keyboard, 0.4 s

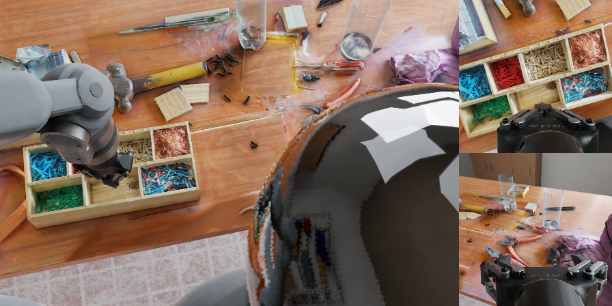R 343 855 403, -38 57 73, 88 -1 47, 102. L -199 934 338, 0 100 0, 99 0 -10, 1. Camera 1009, 0 92 39, 100 0 0

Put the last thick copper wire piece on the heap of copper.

L> d29 r11 w27 x1
